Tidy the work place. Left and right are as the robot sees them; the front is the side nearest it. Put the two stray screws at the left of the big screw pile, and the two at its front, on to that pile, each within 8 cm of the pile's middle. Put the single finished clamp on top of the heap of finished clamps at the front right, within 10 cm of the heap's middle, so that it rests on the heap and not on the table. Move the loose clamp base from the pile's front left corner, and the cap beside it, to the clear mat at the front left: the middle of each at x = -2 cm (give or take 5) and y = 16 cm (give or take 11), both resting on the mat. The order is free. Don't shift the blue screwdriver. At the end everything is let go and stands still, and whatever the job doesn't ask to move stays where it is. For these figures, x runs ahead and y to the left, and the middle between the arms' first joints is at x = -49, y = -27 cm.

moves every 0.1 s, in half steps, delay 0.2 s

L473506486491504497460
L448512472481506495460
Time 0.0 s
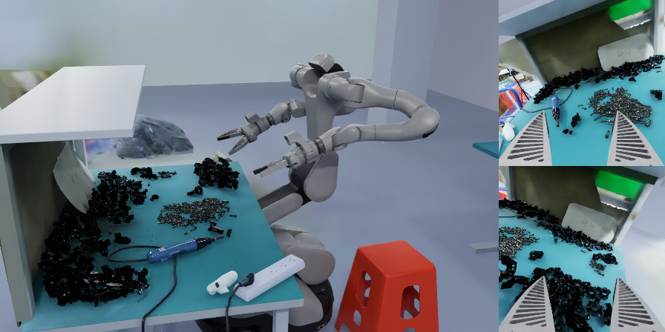C520 R473667770415541465453473584119e631624806 L513658653410533470480530593119e663601647

L447506470480506497460
L444504473481506495475
L439510469478508490484
L434508465476510491500
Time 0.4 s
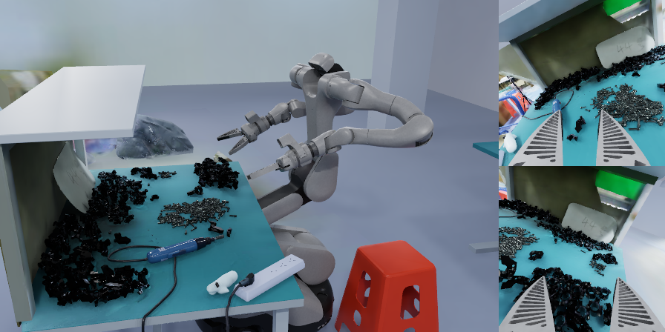C520 R473667770415541465453473584119e631624806 L505660648411533470485540590060e656606641

L433510462474510488500
L433516467477510483500
L443504470480510486500
L442502466478510483500
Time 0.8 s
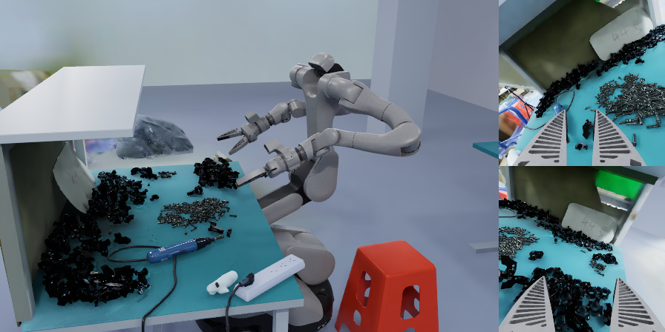C520 R473667770415541465453473584119e631624806 L493665642412538470495554584049e641609631

L442520466478512473500
L442510461479514471500
L446496461480514473500e417458471
L459494466486510475500e437480481
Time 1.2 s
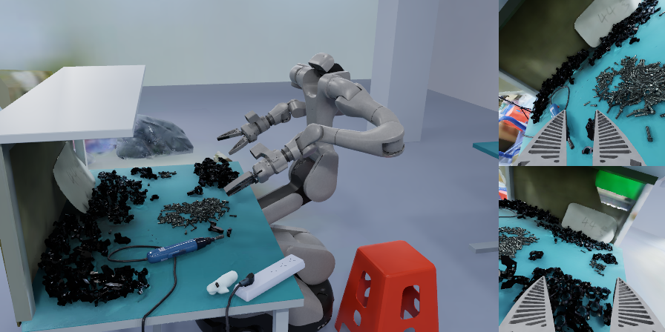C520 R473667770415541465453473584119e631624806 L484671637417549472512563576049e624604623

L461478466490506481500
L466480470494508481500
L470484472496508477500
L473486469496506475500e437490487
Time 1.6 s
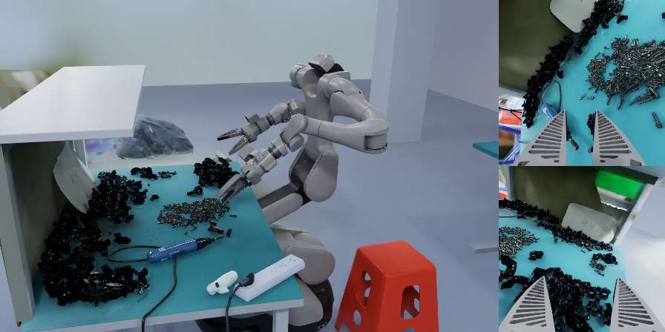C520 R473667770415541465453473584119e631624806 L479675633427564475532564570049e609599618

L469478474499506474500
L472480477503506474500
L472476477505506474500
L477478476506504472500
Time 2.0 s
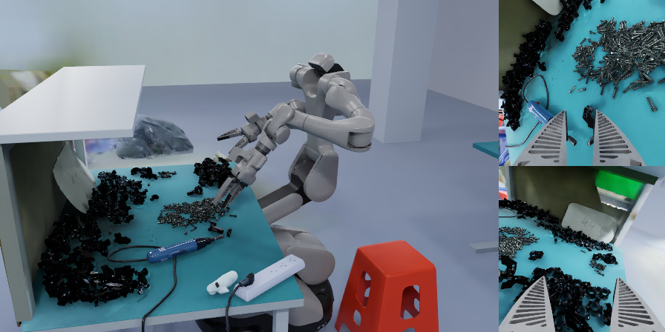C520 R473667770415541465453473584119e631624806 L478680630443580480550553568049e596596616

L477478476507504470500
L476478478509504471500
L475476482509504471500
L477476487506502485500
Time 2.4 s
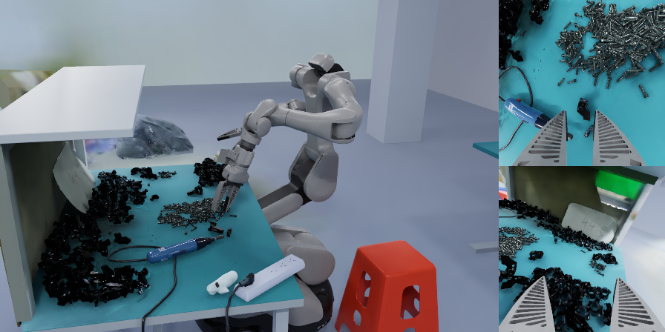C520 R473667770415541465453473584119e631624806 L478683627465593487564534568049e581588615

L479478492505502487500
L496500492508502479500
L490496492508500479500
L489492496503500491500e462462516
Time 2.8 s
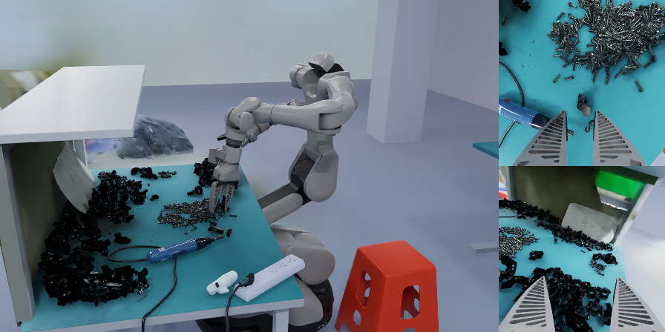C520 R473667770415541465453473584119e631624806 L477682625480598492570519569049e570581617

L491494497503502491500e463460518
L489488490505502487500
L492492493507500481500
L494498493506500483500
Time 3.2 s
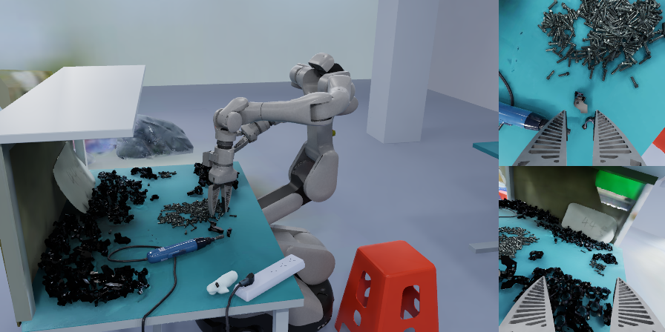C520 R473667770415541465453473584119e631624806 L478683624492600497572508569049e561575621

L492498497503502492500
L494498500e488482510
Le496484505
L491490497
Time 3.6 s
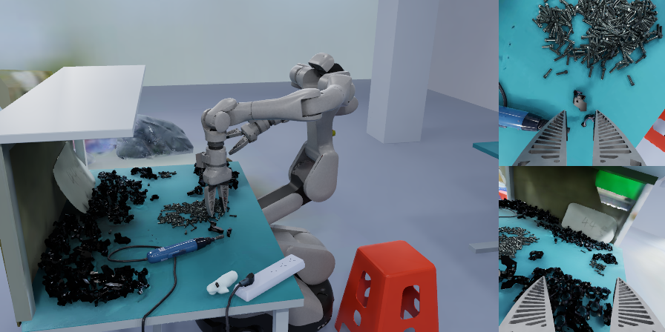C520 R473667770415541465453473584119e631624806 L477683623501600500572499569049e553573626

L496494499
L496496499
hold
hold
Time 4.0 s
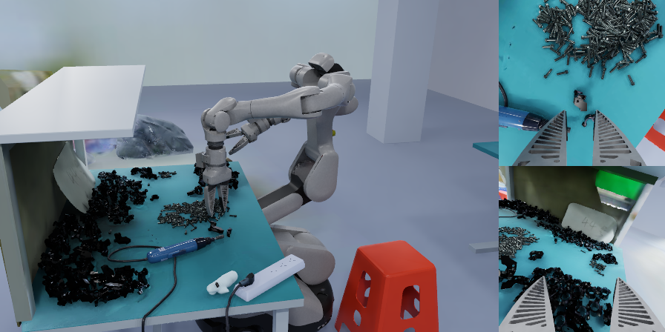C520 R473667770415541465453473584119e631624806 L477683623501600500572500569049e553571626

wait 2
L499518502500498500500
L496536500500496500500
L498554499500494500500
L500564500500492500500e479520511
L504564501501494498500e479518511
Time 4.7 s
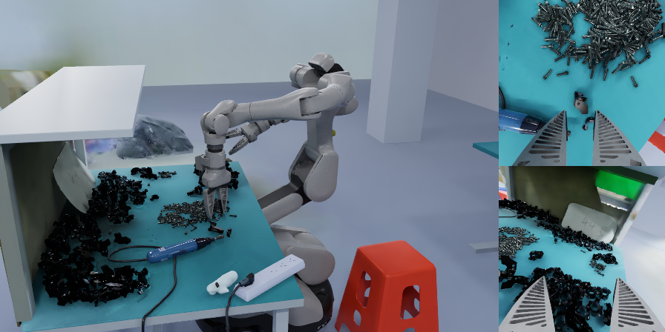C520 R473667770415541465453473584119e631624806 L476687623500600500572500570049e551573627

L495548496498496499500
L497540501
L501536503
L501520503500500500460
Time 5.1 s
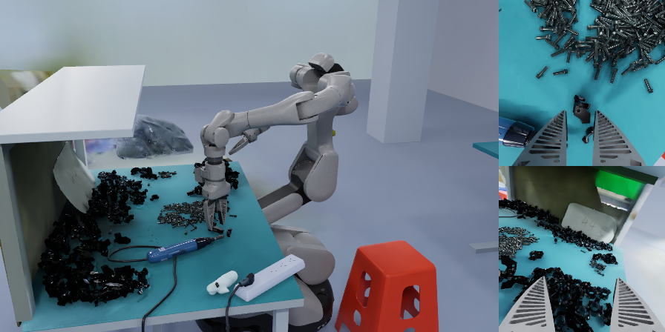C520 R473667770415541465453473584119e631624806 L476698623501600499569500573049e548577628

L502508501500500500460
L500502500500500500467
L499502502500500500468
L499502502500500500468
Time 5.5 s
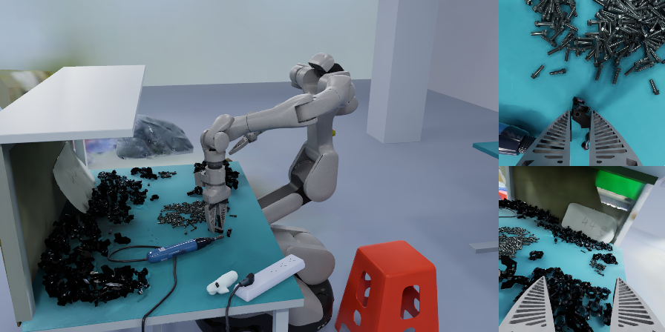C520 R473667770415541465453473584119e631624806 L476701623501600499569500573033e548579629

L500490500
L500476500
L500460500
L501452496
L500466496e504470501
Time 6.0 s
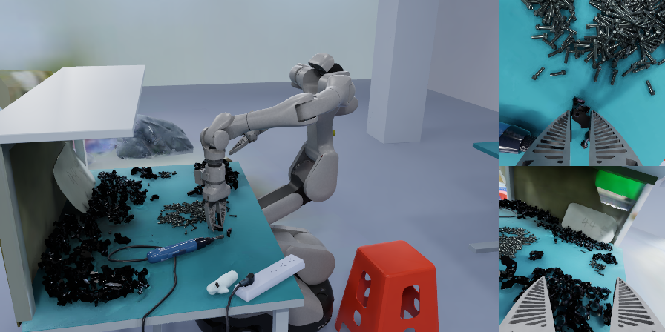C520 R473667770415541465453473584119e631624806 L476698623501600500569499573033e548578628

L500486496e499480504
L492492497
L494494498
hold
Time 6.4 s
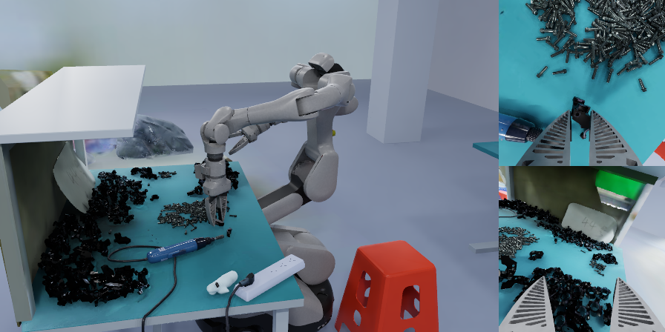C520 R473667770415541465453473584119e631624806 L476693623501600500569499573033e549574629

hold
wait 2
L518500485500494500490
L538500471500488500490
L556500459500484500490
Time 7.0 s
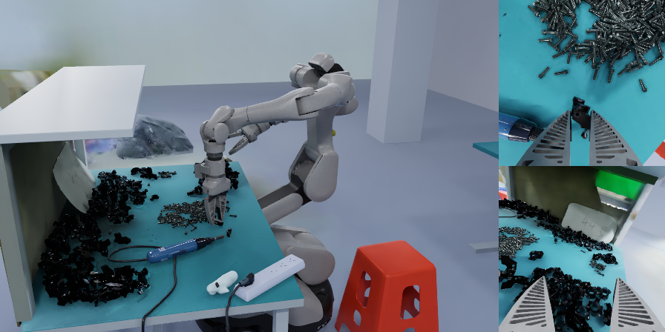C520 R473667770415541465453473584119e631624806 L476693623501600500568500573033e549573628

L561500456500482500490
L550498463500484500490
L548496462500486500490
L554496458499484502490
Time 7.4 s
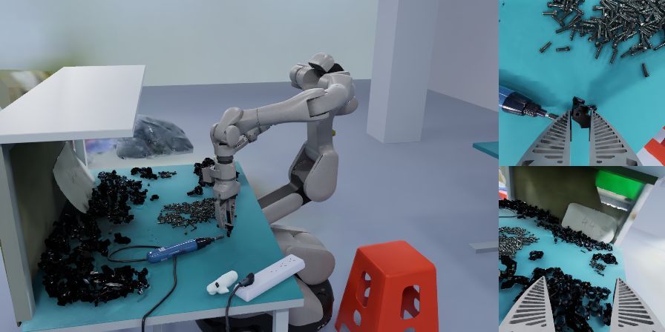C520 R473667770415541465453473584119e631624806 L486693615501600500561500580033e558573623

L553498460500484500490
L555500461500482500490e544492484
L555502461500482500490
L547498460499484502490
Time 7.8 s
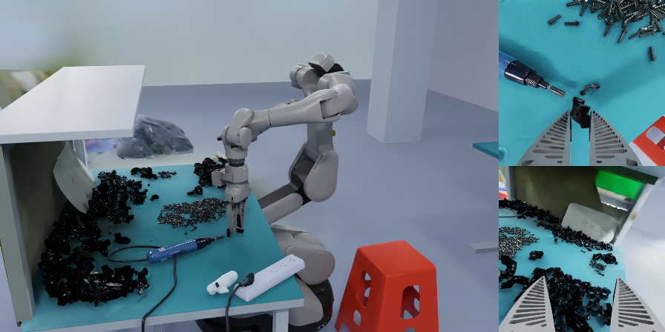C520 R473667770415541465453473584119e631624806 L497693608501600500552500585033e567573619

L530498477500492500490
L525510484501494498490
L523516485500494500490
L523520483500492500490
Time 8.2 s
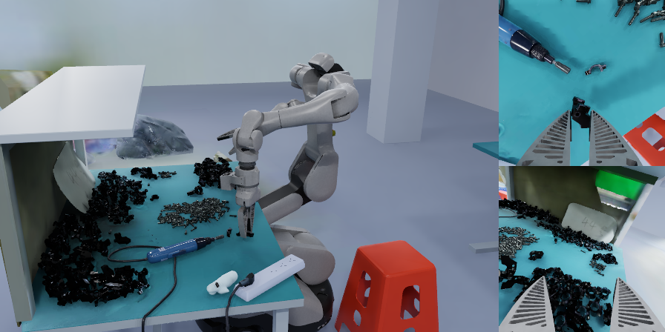C520 R473667770415541465453473584119e631624806 L504694602501600500545500589033e574572617

L519516490
L515512493500496500490
L508512495
L504514500e493496502
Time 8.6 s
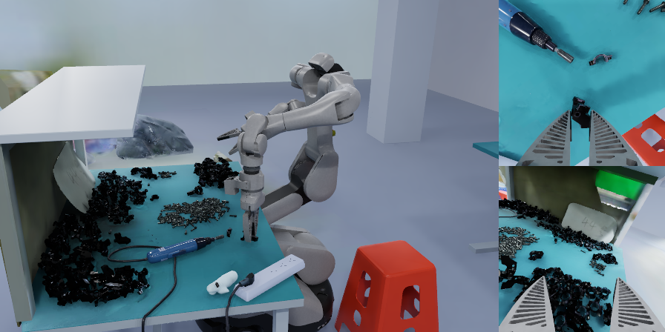C520 R473667770415541465453473584119e631624806 L508696600501600500541500591033e576573616

L502514501e490494503
L491502497
L494506498
L501512498
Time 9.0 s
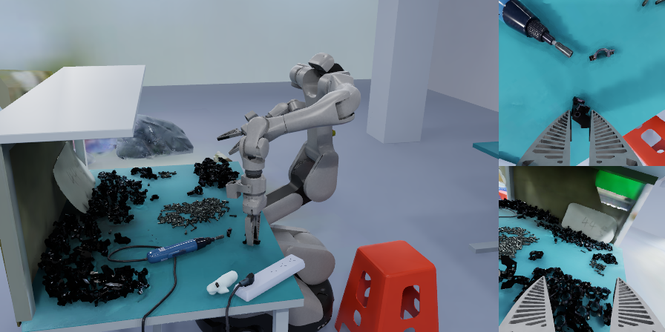C520 R473667770415541465453473584119e631624806 L509699599501600500540500592033e576573616

L502510501
L502504501501500498518
L500502500500500500518
L500502500500500500517
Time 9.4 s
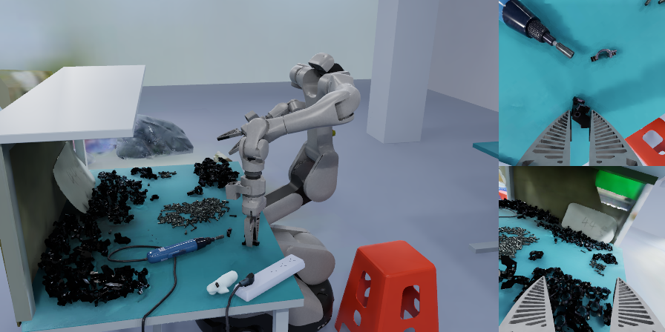C520 R473667770415541465453473584119e631624806 L509700599500600500540500591033e575574616

hold
hold
hold
hold
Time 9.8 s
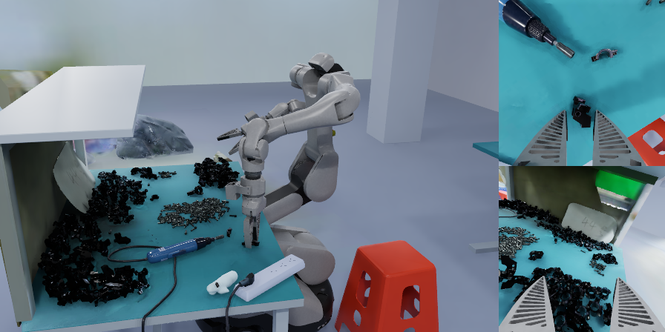C520 R473667770415541465453473584119e631624806 L509701599501600500540500592049e575574616

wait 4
L499470504
L496442505
L475448521498492499509
L456468537498484499509
L456482544498484499505
L463500542499484497500
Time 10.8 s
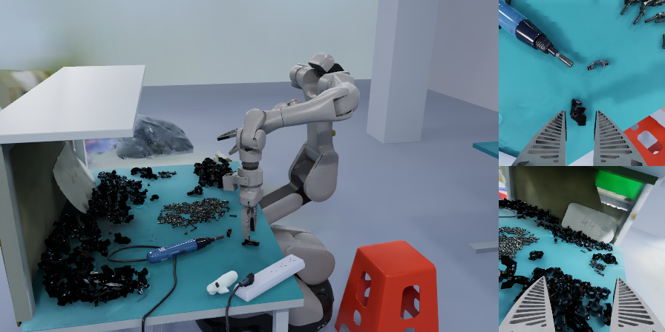C520 R473667770415541465453473584119e631624806 L505692603500600500537499593054e574571617

L468512539499486497500
L477518534499488497500
L476508523499490497500
L481500510498494499500
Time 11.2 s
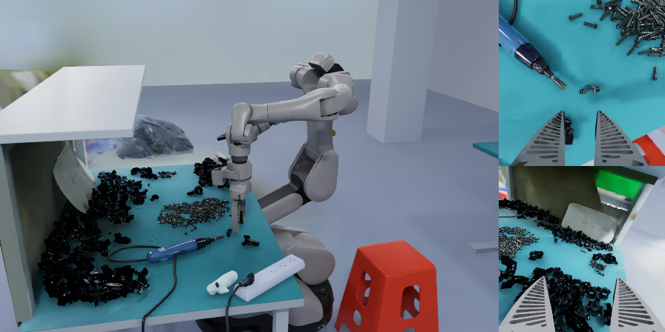C520 R473667770415541465453473584119e631624806 L496692612500600501527499596056e565572620

L482498508498496499500
L488500510498494499500e477486515
L488500508498494499500
L480494501
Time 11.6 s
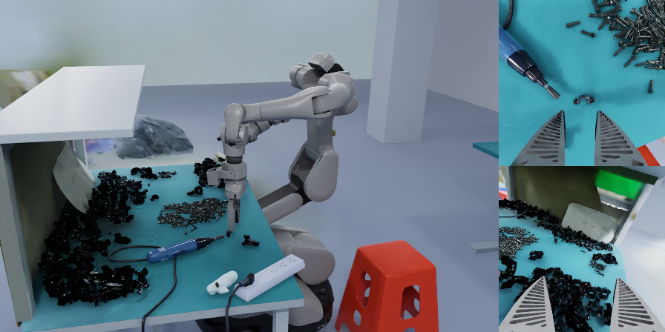C520 R473667770415541465453473584119e631624806 L493693616501600501523499597056e560571622

L486498503
L492502505498498499500
L493502506498496499500e484480513
L500502504e483476517
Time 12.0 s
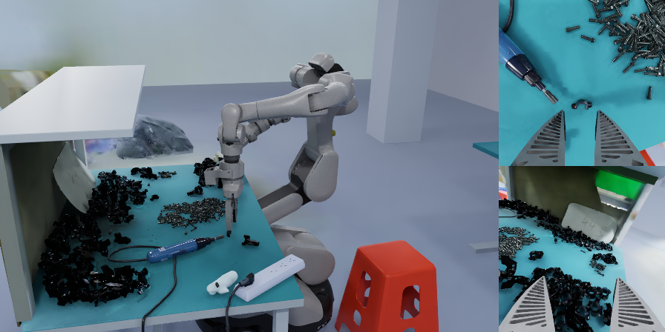C520 R473667770415541465453473584119e631624806 L490693618500600501520499598056e556569624

L480488497
L485490499
L497498497
L500498496
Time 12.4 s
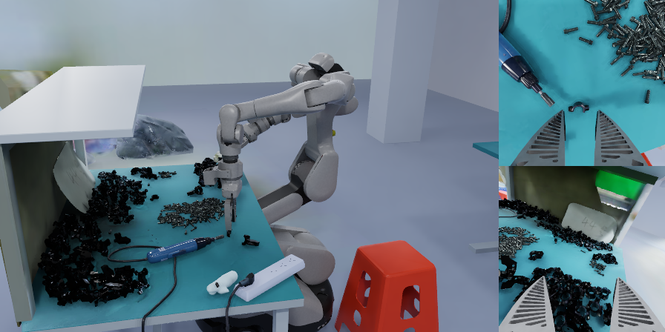C520 R473667770415541465453473584119e631624806 L489694620501600501519499598056e553567627

L500498496
L500498496
L500498496
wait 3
L500516496500498500500
L496534492
L501540498
L503536503
